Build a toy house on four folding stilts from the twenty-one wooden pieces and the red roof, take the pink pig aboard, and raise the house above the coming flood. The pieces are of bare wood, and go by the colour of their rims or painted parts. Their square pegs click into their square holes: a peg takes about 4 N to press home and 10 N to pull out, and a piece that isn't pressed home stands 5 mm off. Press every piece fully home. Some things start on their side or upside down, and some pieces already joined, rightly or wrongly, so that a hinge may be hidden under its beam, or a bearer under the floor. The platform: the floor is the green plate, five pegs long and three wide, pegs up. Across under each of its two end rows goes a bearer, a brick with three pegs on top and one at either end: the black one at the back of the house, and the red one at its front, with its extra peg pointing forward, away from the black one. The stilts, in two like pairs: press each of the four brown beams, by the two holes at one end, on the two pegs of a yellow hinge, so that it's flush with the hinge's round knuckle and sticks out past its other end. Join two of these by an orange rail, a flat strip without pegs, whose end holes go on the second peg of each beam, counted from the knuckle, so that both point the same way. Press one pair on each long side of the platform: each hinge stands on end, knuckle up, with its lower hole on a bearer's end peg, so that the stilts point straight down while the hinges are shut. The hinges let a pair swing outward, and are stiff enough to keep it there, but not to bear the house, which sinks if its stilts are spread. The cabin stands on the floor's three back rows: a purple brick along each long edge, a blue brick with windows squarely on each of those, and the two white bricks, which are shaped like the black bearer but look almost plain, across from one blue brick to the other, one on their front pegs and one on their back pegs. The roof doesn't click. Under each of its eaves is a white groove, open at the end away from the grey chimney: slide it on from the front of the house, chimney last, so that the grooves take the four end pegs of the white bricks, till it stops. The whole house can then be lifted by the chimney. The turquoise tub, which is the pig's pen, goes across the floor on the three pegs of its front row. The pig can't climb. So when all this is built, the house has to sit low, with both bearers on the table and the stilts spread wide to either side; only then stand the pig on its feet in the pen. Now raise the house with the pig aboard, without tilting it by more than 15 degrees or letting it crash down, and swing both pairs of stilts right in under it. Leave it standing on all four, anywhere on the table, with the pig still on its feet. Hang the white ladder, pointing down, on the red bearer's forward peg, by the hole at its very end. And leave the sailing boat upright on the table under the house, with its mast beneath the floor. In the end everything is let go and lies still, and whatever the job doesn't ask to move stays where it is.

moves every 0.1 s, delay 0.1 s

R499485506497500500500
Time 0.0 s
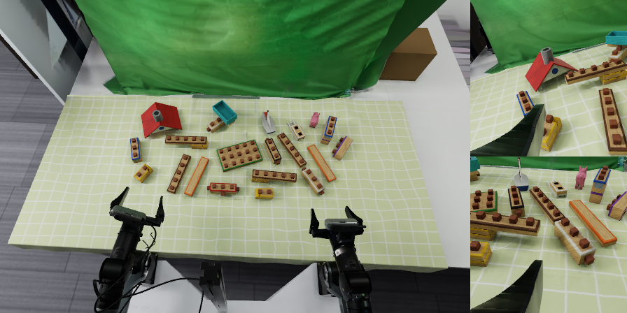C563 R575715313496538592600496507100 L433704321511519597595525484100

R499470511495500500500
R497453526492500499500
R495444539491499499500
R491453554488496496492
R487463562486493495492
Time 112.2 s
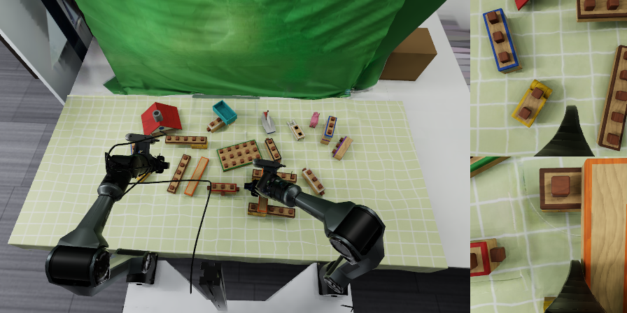C563 R528732334505596527599499487044 L436715354505590543599499489053

R539454510504499506500 L548536531483517503500
R559462513507499507500 L534534520488511502500
R570470511509499506500 L522531513493507502500
R572475505512499504500 L510519506497504501500
R570475502515498503500 L506508506
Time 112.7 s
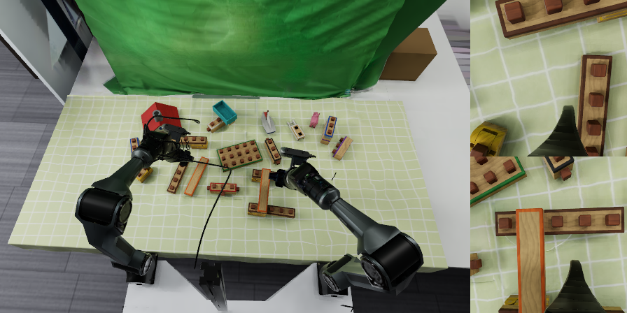C563 R549717338499594535599506486044 L451730362507597522596499472057

R569476496518499499500 L504500506
R569477491520500496500 L503499505
R562479487520501493500 L503499505
R555481485520501491500 L503499505
R541485486516502491500 L503499504
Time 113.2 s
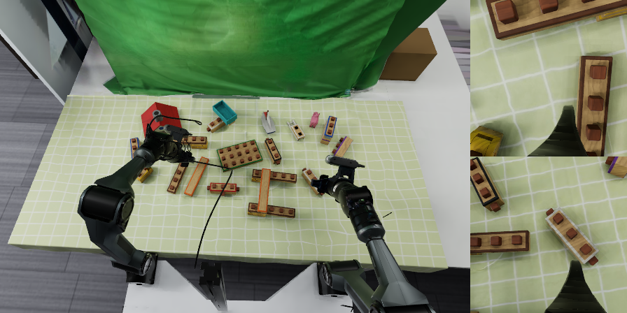C563 R579709333505584555599504484044 L451732363507597522596500471057

R532487488514502491500 L502499503
R518489494509501494500
R508491499506499497500
R501492502504499499500
R499493503504499500500
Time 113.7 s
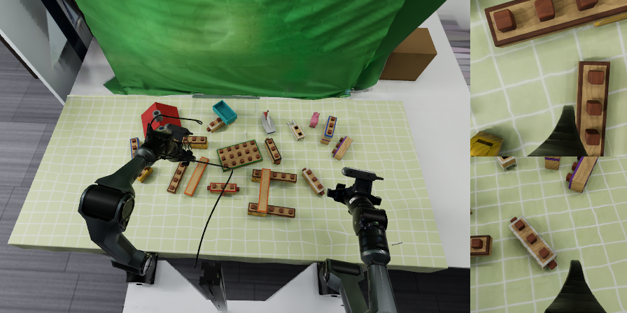C563 R589707328514576563598497482044 L452731364507597523595500470057

R499494503504500500500
R499494502504499500500
R499495502
R499497501
hold
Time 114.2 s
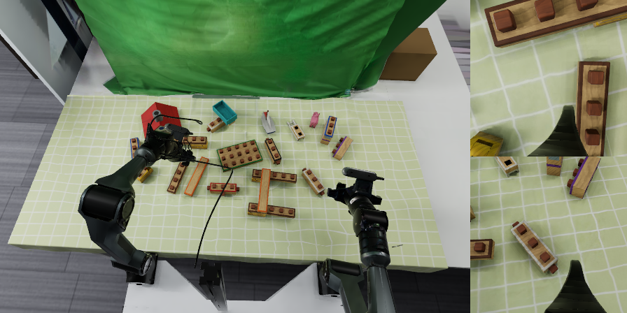C563 R589706329513574566599497483044 L452731364507597523595500470057

hold
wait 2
L500509503
L500517506501500499500
L501524507
L501527505
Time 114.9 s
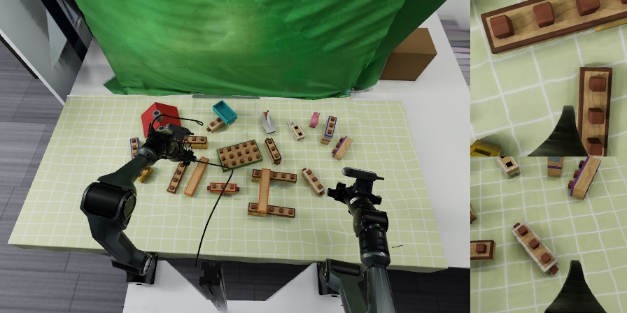C563 R589706329513574566599498483044 L452734365508597524595500469057

L501526501
L500524499
L500518498
L500515498
L499509497499498499493
